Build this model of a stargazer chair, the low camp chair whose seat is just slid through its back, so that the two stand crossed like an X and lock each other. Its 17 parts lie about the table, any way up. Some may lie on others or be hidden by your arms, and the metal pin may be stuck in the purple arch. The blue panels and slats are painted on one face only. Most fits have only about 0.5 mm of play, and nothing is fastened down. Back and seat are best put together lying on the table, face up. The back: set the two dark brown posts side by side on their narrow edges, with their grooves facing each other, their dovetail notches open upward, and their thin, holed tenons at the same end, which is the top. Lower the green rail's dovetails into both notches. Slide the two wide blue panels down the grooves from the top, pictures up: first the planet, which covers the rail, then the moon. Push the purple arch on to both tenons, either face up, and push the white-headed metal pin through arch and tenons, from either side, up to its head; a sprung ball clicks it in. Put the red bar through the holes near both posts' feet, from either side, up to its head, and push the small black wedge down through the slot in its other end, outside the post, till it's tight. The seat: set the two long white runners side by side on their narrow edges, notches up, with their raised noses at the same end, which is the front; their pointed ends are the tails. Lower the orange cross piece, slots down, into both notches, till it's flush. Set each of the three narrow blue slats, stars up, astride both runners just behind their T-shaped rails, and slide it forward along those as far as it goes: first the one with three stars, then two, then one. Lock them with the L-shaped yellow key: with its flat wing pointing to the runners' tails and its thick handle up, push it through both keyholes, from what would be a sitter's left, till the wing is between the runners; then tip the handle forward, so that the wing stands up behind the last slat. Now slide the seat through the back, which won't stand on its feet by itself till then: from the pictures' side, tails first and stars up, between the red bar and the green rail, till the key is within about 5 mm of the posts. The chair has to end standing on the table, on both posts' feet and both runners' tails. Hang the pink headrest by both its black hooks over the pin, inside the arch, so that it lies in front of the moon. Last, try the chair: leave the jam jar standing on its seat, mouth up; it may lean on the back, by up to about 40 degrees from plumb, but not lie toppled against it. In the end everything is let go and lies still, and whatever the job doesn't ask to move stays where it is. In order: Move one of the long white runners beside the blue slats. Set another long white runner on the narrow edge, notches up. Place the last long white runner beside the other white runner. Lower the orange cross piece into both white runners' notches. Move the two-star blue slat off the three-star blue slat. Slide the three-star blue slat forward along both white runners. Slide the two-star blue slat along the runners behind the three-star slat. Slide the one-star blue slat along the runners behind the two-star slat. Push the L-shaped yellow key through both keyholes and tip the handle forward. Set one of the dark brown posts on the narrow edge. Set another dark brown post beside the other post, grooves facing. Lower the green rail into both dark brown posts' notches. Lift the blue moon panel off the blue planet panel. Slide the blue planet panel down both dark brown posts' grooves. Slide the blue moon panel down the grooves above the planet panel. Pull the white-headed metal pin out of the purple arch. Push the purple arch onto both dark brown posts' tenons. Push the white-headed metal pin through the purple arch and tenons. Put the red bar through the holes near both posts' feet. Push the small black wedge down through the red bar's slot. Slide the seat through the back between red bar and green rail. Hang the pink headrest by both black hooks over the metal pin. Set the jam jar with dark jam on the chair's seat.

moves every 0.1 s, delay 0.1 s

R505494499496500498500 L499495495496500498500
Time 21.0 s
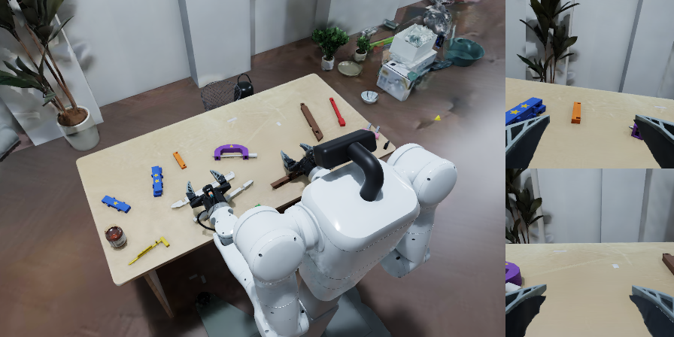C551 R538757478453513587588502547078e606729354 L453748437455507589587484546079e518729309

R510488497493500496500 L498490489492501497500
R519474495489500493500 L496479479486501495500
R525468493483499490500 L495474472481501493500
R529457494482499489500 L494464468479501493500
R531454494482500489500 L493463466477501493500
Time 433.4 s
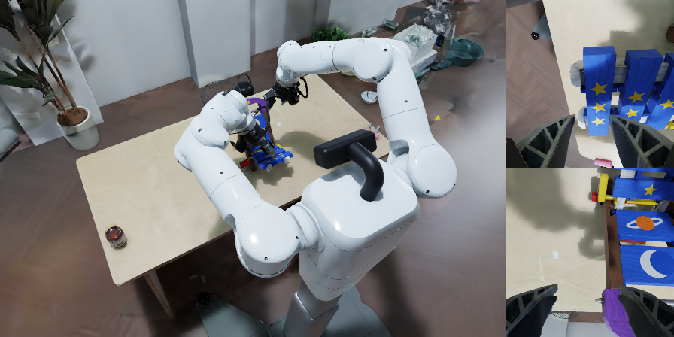C551 R527722502482595526417499445059e584625431 L520742455557582494457536583031e470655389

R564521498500494502500
R563520499501494502500e555503503
R563520499502494502500e555507501
R561520500501494503500
R562521500501494503500
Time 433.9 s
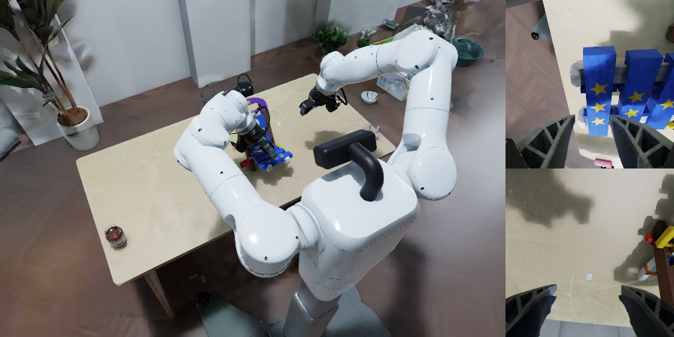C551 R563733503474593526426498433059e611626431 L520742455557582494457536583031e470655389

R563521501502494502500
R563521500502494502500
R563520500502495502500
R565520502503495502500
R564520502503494502500e532521493
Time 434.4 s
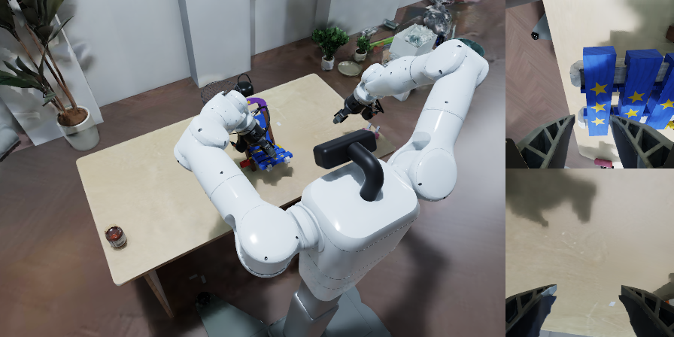C551 R591742503467591527434499425059e627632429 L520742455557582494457536583031e470655389

R565521502502495502500e529523494
R564522502502495502500
R565522501503495501500
R564522501503495501500
R552524501502496500500
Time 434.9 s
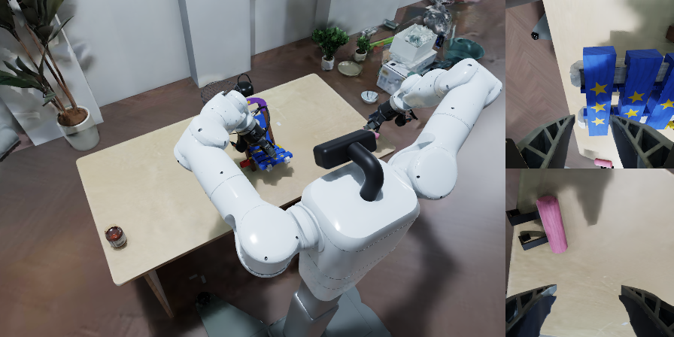C551 R622751505460587528444501417059e638644427 L520742455557582494457536583031e470655389

R542527502502497500500
R527523500
R522520498500499499500
R509510499
R504505498
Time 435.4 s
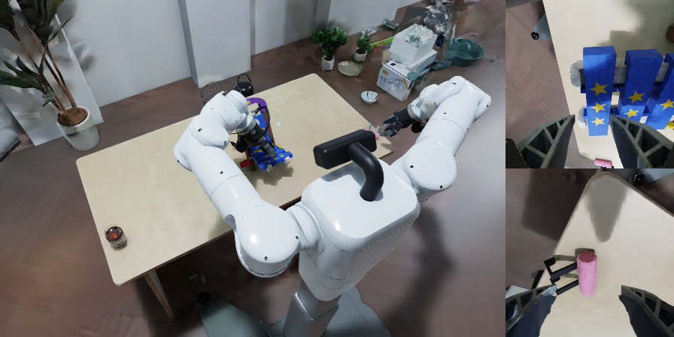C551 R635760506459586529447503416059e639656429 L520742455557582494457536583031e470655389

hold
hold
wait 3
R497510501500499500481
R495517502500499500481
R496519501499500500489
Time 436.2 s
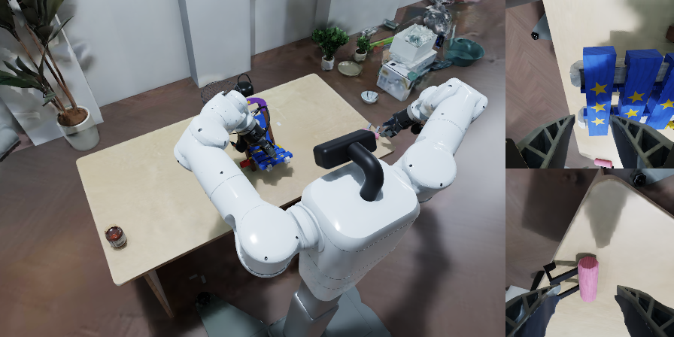C551 R634763506458586529447503415041e638659430 L520742455557582494457536583031e470655389

R498513501
R499511501
R499510501
R499509500
R499508500
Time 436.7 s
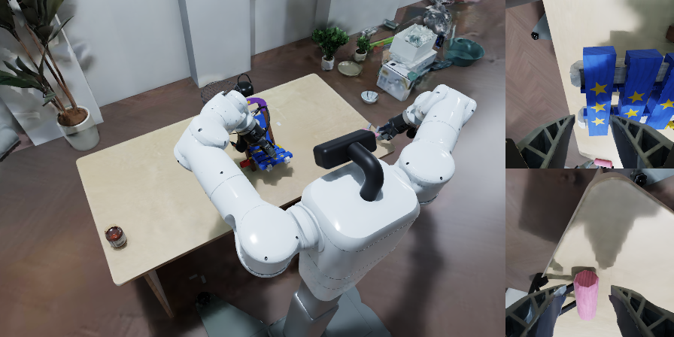C551 R633769507458586528447502415040e635665432 L520742455557582494457536583031e470655389

R499504501
R499505501
R499506501
R499507500
R500503500
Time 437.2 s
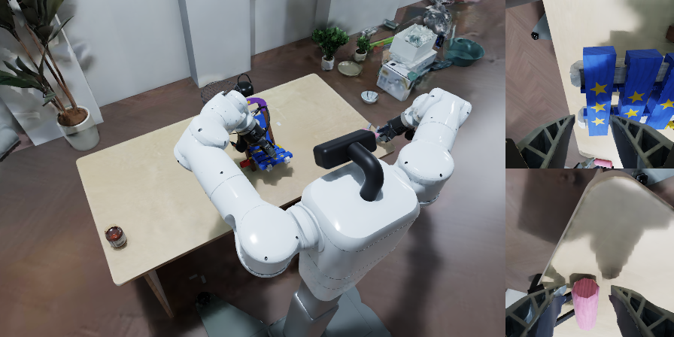C551 R632772507458586528447502415040e634668432 L520742455557582494457536583031e470655389

hold
R500500500500500500460
R500500500500500500460
R500500500500500500474
R500500500500500500475
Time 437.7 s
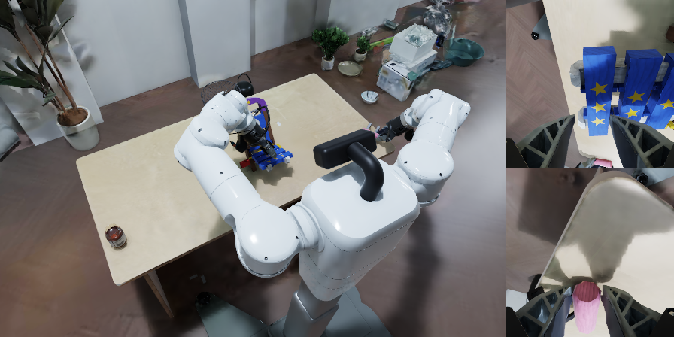C551 R632772507458586528447502415025e634665432 L520742455557582494457536582031e469654389

R500500500500500500475
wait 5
R498495499 L498497500499498500500
R496491498 L497495500499497499500
R489479496502499500490 L495489501498493499523
R483471493 L493484500497489499523
R464470487503498501490 L490485499495484498512
R451474481504497501490 L488488498494479496500
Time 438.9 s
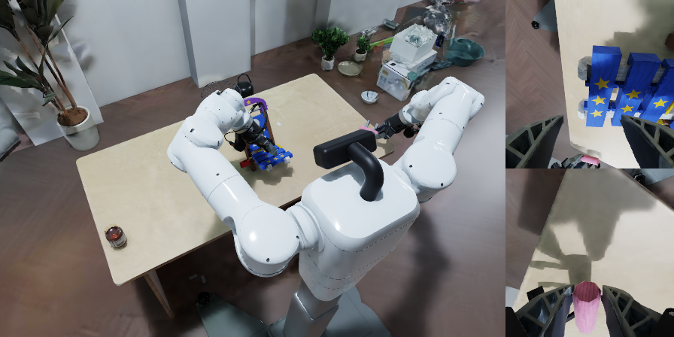C551 R625763504460587530449506414025e637654429 L517737456559581500444541572053e464652385

R441478475504497502490 L487491496493477495500
R440481473505496501490 L487491495492477494500
R437482471504495500490 L487492495492477494500
R438482471504496500490 L486493495492477493500
R439483471504496500490 L487493495491478492500
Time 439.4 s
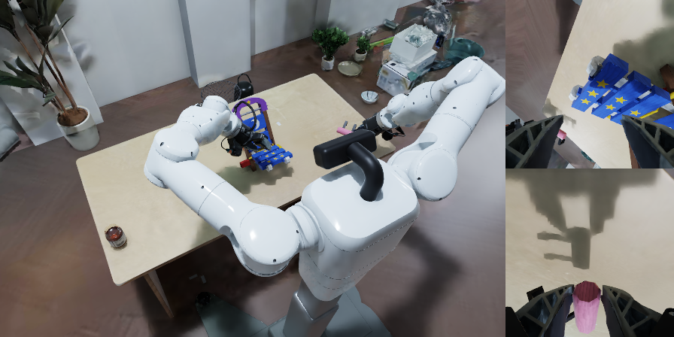C551 R595754491458584535454514412025e637637425 L510733454564575516425556535053e452652373

R439484470503495500490 L486494495491478491500
R438484471504495500490 L486494495492479491500
R438484472504495499490 L485495495492479491500
R438484470504495499490 L485494495491479490500
R438484470504495499490 L485494495491479489500
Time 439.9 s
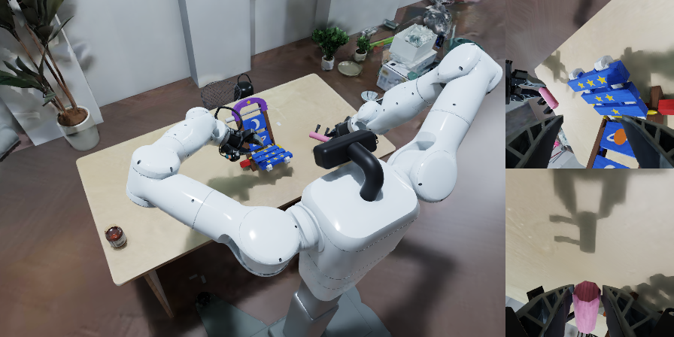C551 R562745477458582539461523411025e628629427 L502729452567567532432573490053e444653361

R440487469503495499490 L485495496491480489500
R442487470503495500490 L486496496491481488500
R448488473503496499490 L487496497492483489500
R453489476503496499490 L488497496493485491500
R454490477503496499490 L488496497494486490500
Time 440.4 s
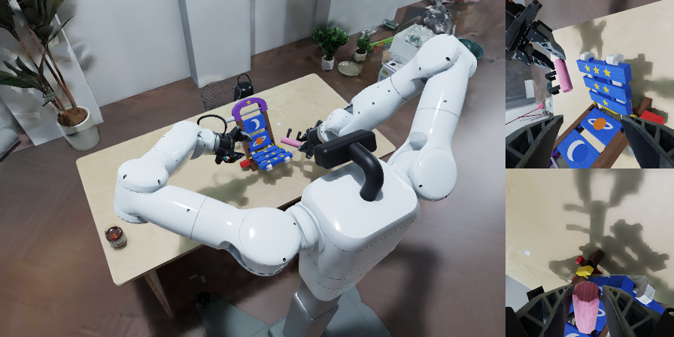C551 R538739465457580542466529410025e614626431 L496726451568559544454580462053e441653353

R455490477503496499490 L488496497493486489500
R457490478503496499490 L493502501494488491500
R460491479503497499490 L499505505495490493500e498509498
R469493484502497500490e479503503 L503507505496493494500e499510501
R476494489e487504503 L505506505498496496500
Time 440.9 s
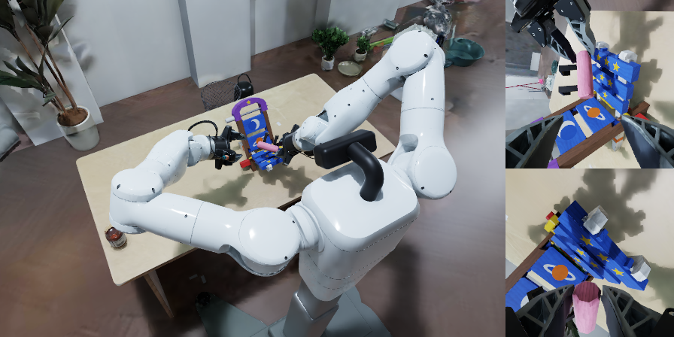C551 R518735455456579544472534410025e600625433 L494726452567553552476581447053e439654349

R489497495 L503504504
R496499498 L501501503
L499500502
hold
hold
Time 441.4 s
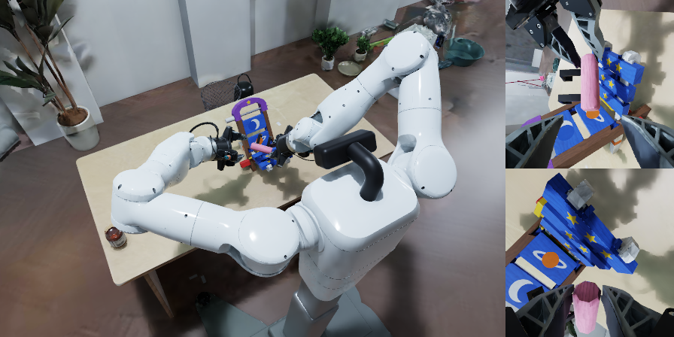C551 R515734454456578543472534410025e598626434 L495728453567553552478581446053e439656351

hold
L506504505498499500487
L511508508497499500487
L513509507497500501492
L508506505
L506504504
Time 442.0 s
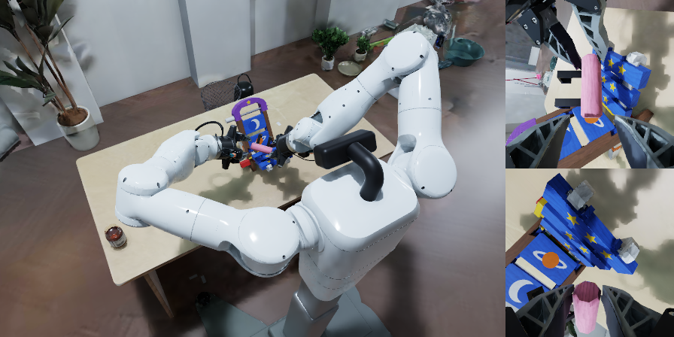C551 R515734454456578543472534410025e598626434 L499730456566555551478579443040e441656355

L504505504
L505505504
L504504504
L504504504
L505504504
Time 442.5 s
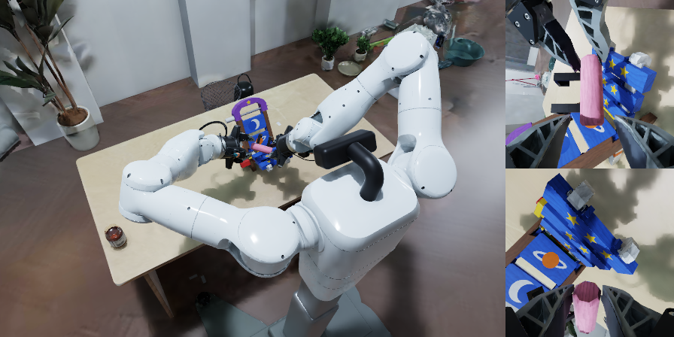C551 R515734454456578543472534410025e598626434 L501732458566555551478579443040e442657357

L504504503
L502502501
hold
L500500500500500500460
L500500500500500500460
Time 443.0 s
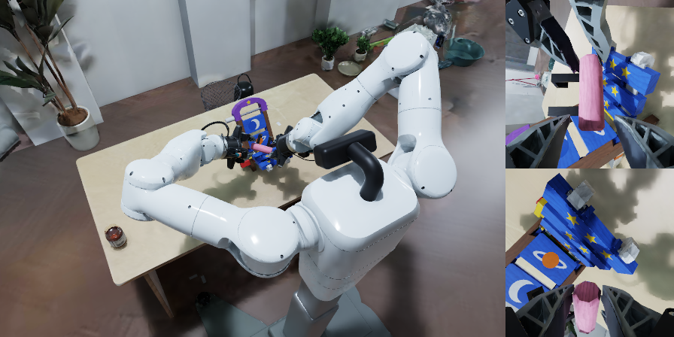C551 R515734454456578543472534410025e598626434 L502733458566555551478579443025e442657358

L500500500500500500475
L500500500500500500477
L500500500500500500477
L500500500500500500477
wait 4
R500500500501500500514
R500500500501500500512
R500500500500500500509
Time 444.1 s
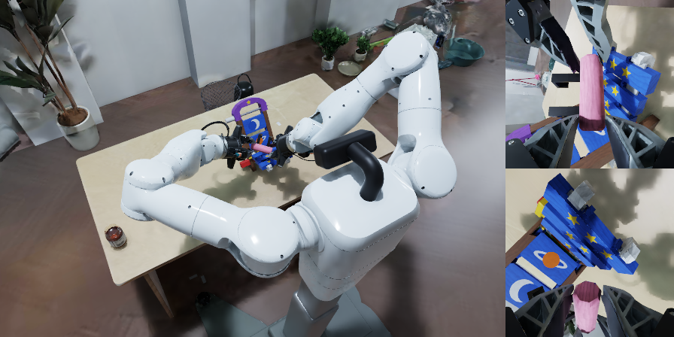C551 R515734454456578544472535410035e598626434 L502733458566555551478579443024e442657358

hold
hold
hold
R507487494
R514475487
R509480491
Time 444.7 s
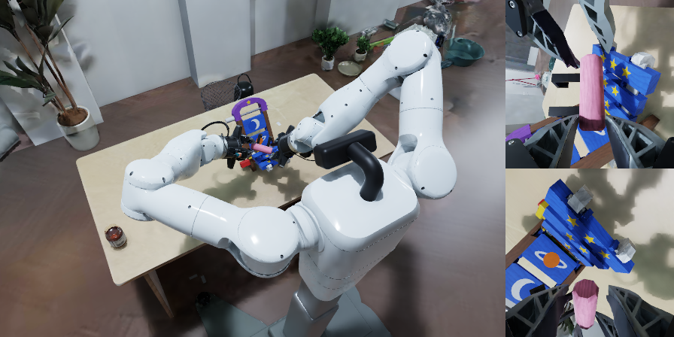C551 R518730452456579544472534410035e600624433 L502733458566555551478579443024e442657358

R502492497
hold
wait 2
R505496500499499500500 L499497505498495501490
R511494500497499500500 L499494510497490501490
R520494502494499501500 L501486517497483500490
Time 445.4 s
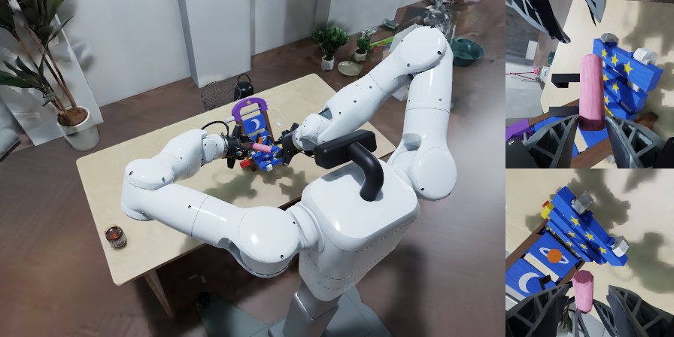C551 R520727450455579541473532409035e608622430 L501732461561557555482577439024e443656359

R527494503491498501500 L501483523496477499490
R533504512488498501500 L502479525497474498490
R535513521486497502500 L503478527498472498490
R535518525485498501500 L504479527499474498490e506509513
R533517525487499501500 L506482525501477497490e507515516
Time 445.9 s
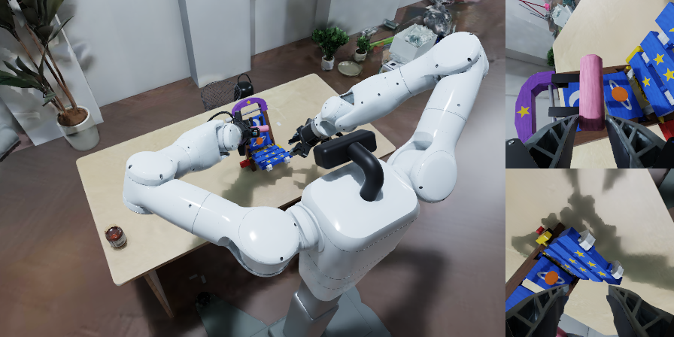C551 R535730455451585518480509402035e624624426 L498724475528560575516574434024e444655362

R527514521489499500500e515515501 L505491519501482496490
R523514517490499500500 L506499514501487497490
R517511514492499500500 L502504509501492498490
R516510512494500500500 L503508503
R509506507 L500505501
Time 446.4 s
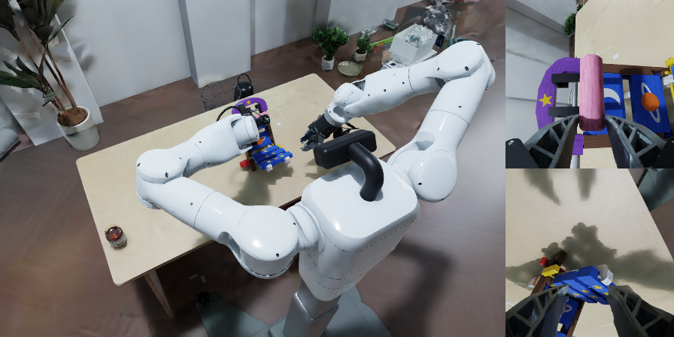C551 R545735462450586502483492402035e630630427 L500723481514558580534573441024e447660367

R504503503
R501501500
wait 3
L499500501499499500490
L499500502498499500490
L498501504
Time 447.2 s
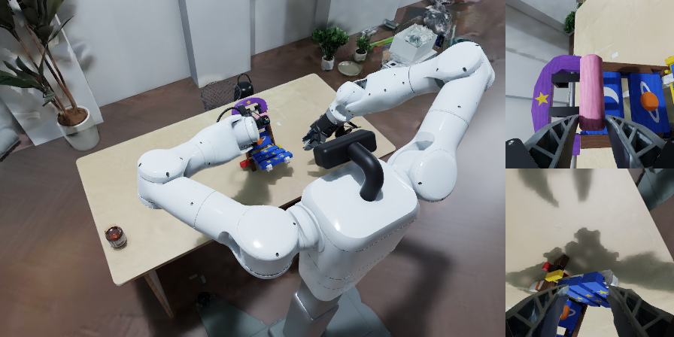C551 R547736463450587502482492402035e630630427 L499724481514559580534573440024e448661368

L497502506
L497503504
L497505503
L497505504
L498504504
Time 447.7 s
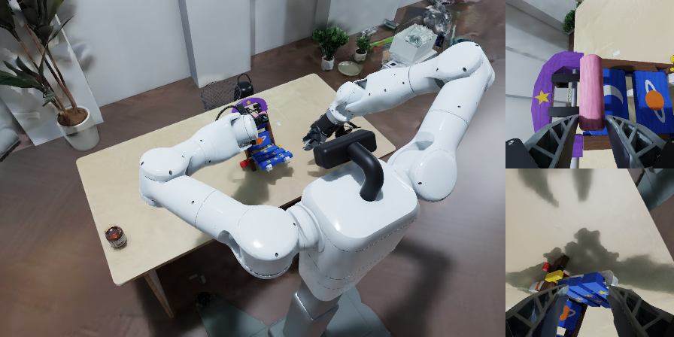C551 R547736463450587502482492402035e630630427 L498725484513559580534573440024e448661369

L498504504
L497505504
L497505503
L497505504
L497505505
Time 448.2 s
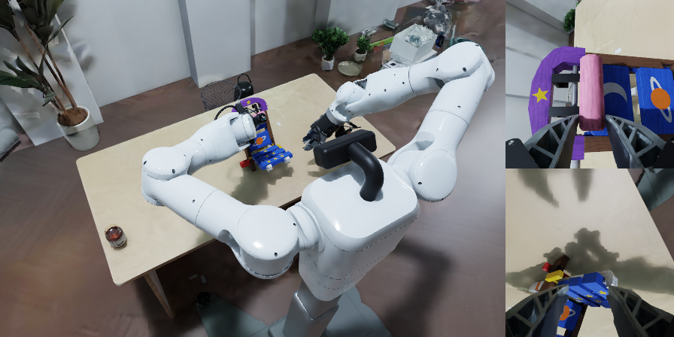C551 R547736463450587502482492402035e630630427 L497727486514559580534573440024e449662371

L499506501
L501507497
L502506497
L502507496
L502507496
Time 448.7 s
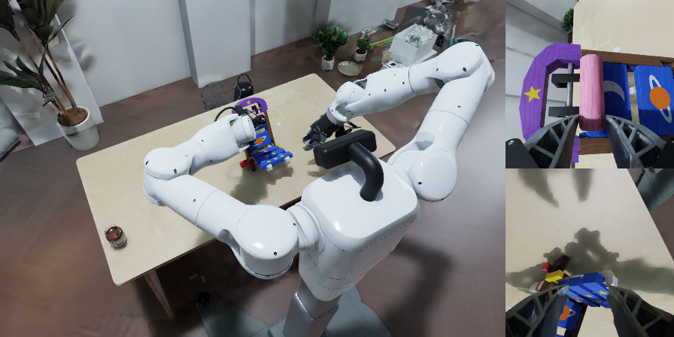C551 R547736463450587502482492402035e630630427 L497729486514559580534573440024e450663371

L501507496
L500504497
L500502498
L499501498
L499501499
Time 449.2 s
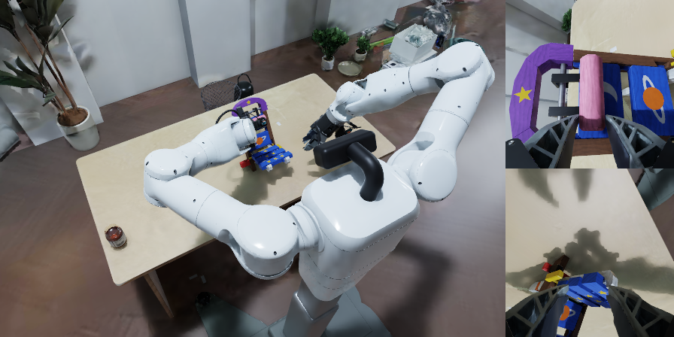C551 R547736463450587502482492402035e630630427 L497731485513559579534572440024e450664371

hold
hold
hold
L500501500500500501514
L500501500500500500508
L501500500500500500506
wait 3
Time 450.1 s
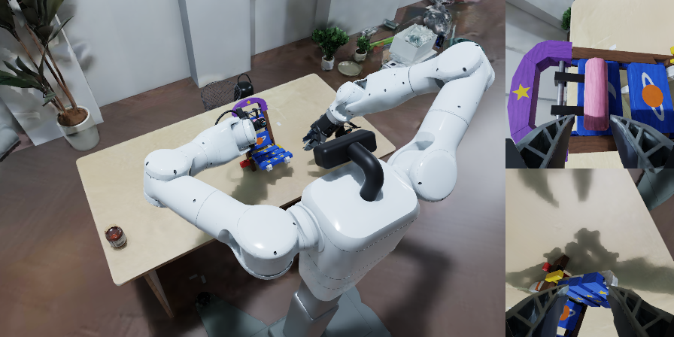C551 R547736463450587502482492402035e630630427 L497731485513559579534573440032e448663369

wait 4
L497495490500499499500
L493490481499498498500
L479489468498496495540
L470490459498494493540
L458499454497491491533
L452505455497490490514e480512439
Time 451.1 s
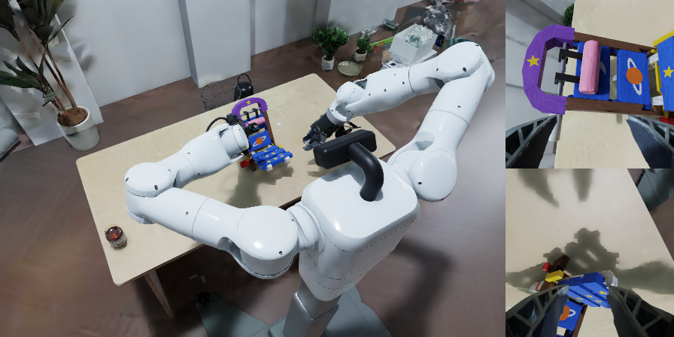C551 R547736463450587502482492402035e630630427 L487727469512561578546567441074e441662353

L448510455496490489504e485514436
L448512453496489488500
L447512454496489489500
L448512454496489490500
L447512453496489490500
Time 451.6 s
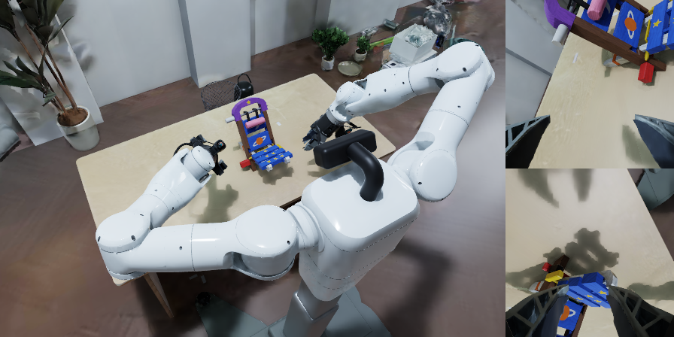C551 R547736463450587502482492402035e630630427 L461731446510563577568552448078e437665324

L448512453496489489500
L446512453496488490500
L445513453496488490500
L446513453497488490500
L445513453497488490500
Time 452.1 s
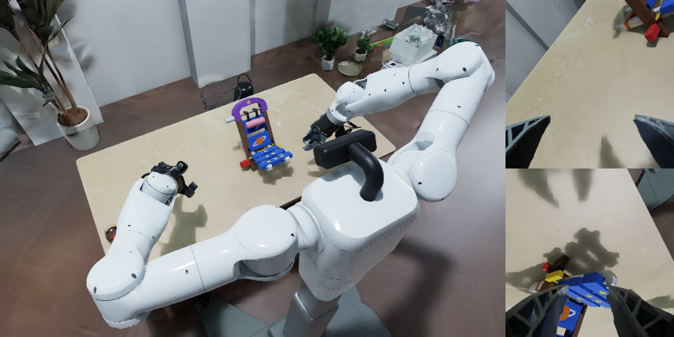C551 R547736463450587502482492402035e630630427 L436736424509566575585534460078e440663304

L446513453496488490500
L445512453496488491500
L446512452497488491500
L445512452497488491500
L446513452496488491500e500493500
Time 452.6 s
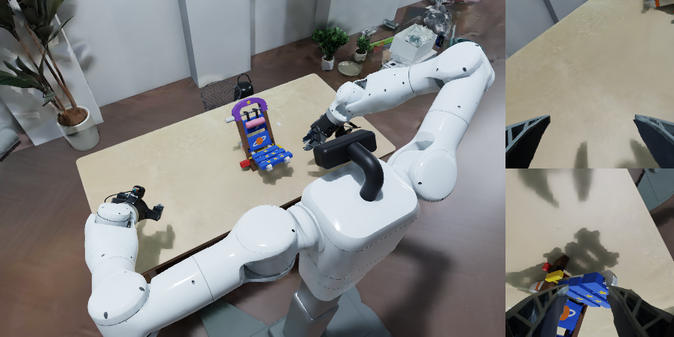C551 R547736463450587502482492402035e630630427 L410742401507568573596515476078e444662296

L447512453496488491500e497495505
L457519459496490492500
L464521468497492494500
L475518480497495495500
L481516485498496497500
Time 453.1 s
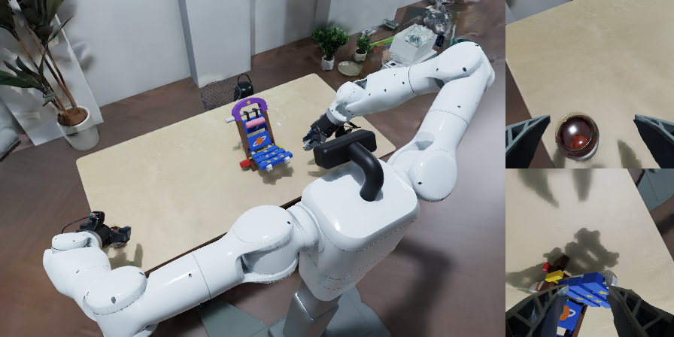C551 R547736463450587502482492402035e630630427 L389749384505570571600501492078e442662299

L491509493
L497505495
L500501498
L500501498
L500501498
L500501498
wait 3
L499509501
L498515503
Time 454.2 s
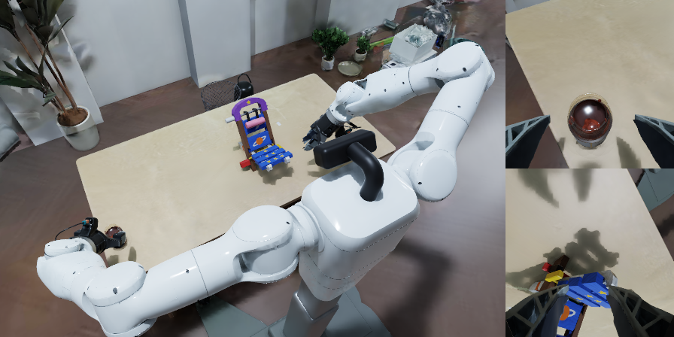C551 R547736463450587502482492402035e630630427 L387752383504570571600500494078e441664302

L499517504
L499511503
L500509502
L500508503
L500508504
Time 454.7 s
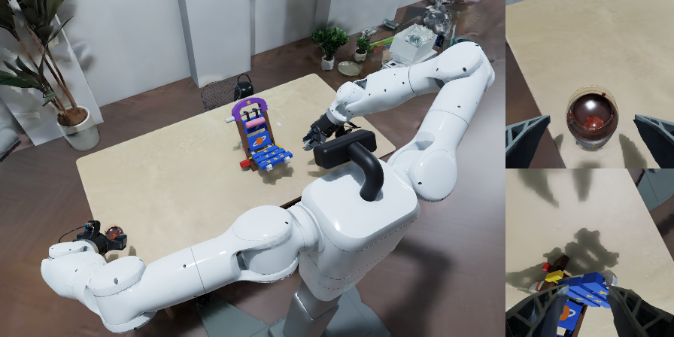C551 R547736463450587502482492402035e630630427 L387758384505571571600500493078e440666305

L500507504
L500507504
L500507503
L500506503
L500503502500499501460
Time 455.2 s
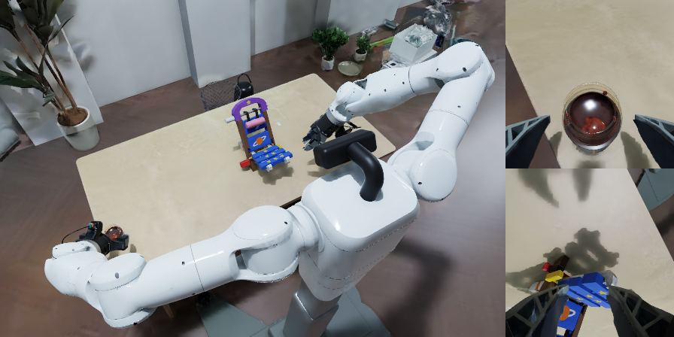C551 R547736463450587502482492402035e630630427 L387761385505571571600500493078e439668308

L500501501500499501460
L501500500500500500460
L500501500500500500460
L500501500500500500460
L500500500500500500460
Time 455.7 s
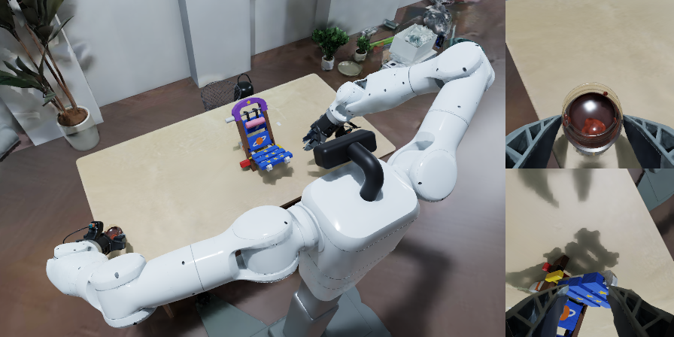C551 R547736463450587502482492402035e630630427 L387761385504570571600501494055e440667307

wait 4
L504493503
L508485506499500499490
L518474516499501499490
L526466525500501499490
L541471536500501498490
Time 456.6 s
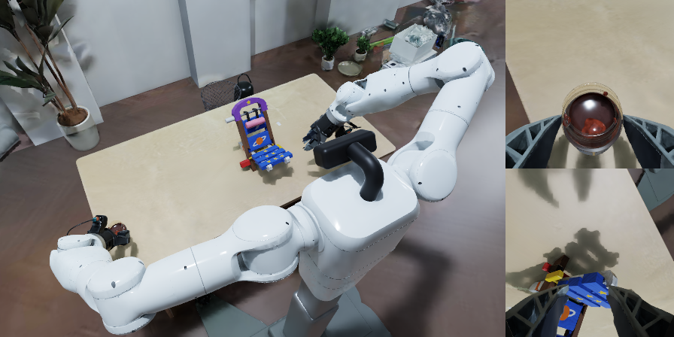C551 R547736463450587502482492402035e630630427 L394754390506573568600498494055e440665304

L549479541499501498490
L556484544498503497490
L555484543498503497490
L556485544499503498490
L557485545499502498490
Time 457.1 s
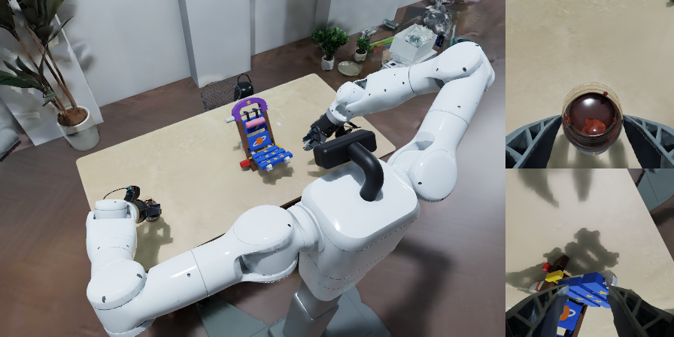C551 R547736463450587502482492402035e630630427 L419748409509577563600494493055e441664304

L557486544498502497490
L557485544498503497490
L557485544498503497490
L557485544498503497490e494520535
L556486544498502498490e496523540
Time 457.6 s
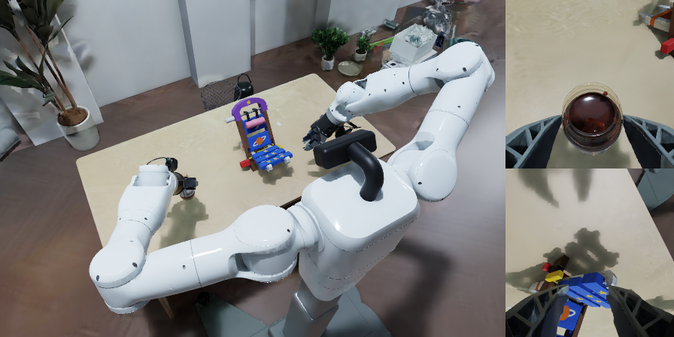C551 R547736463450587502482492402035e630630427 L447743429514581557599489492055e438668318

L559489542498502496490
L559489541497503496490
L556485544498502497490
L555485544498502498490
L556486543497502498490
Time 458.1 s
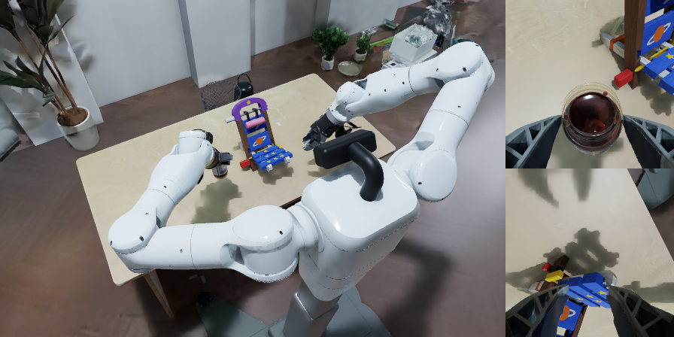C551 R547736463450587502482492402035e630630427 L475739449519584551598483492055e440677342

L554486543498502497490
L553485542498501497490
L547487538498501498490
L545488535498502498490
L538492530498501498490e525488540
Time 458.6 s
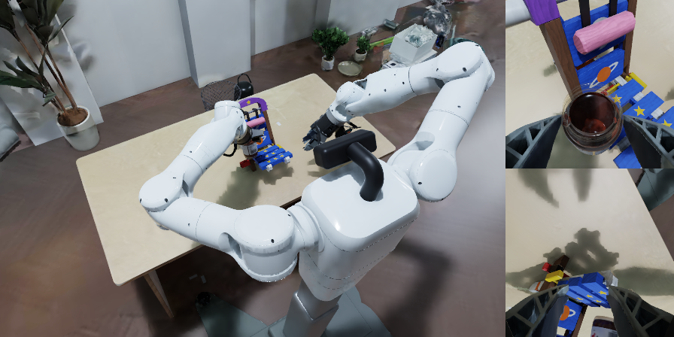C551 R547736463450587502482492402035e630630427 L501735468524586545597478491055e450679367

L536495528498500499490e525486536
L521503519
L511510511
L502509504
L502502501e500496501
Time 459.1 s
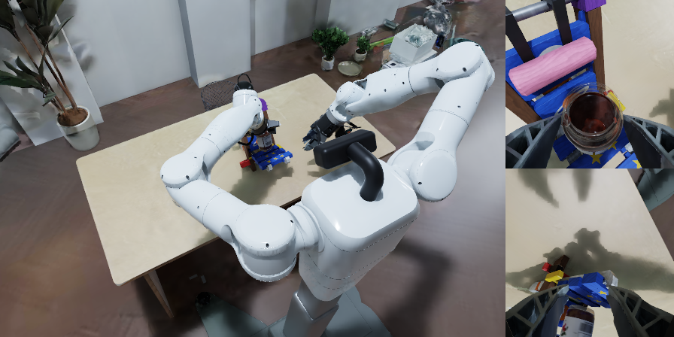C551 R547736463450587502482492402035e630630427 L511738476524587543597477492055e458677378

L501497502e499494501
L499496502
L500497502
L500497502
L500498501
L500498501
hold
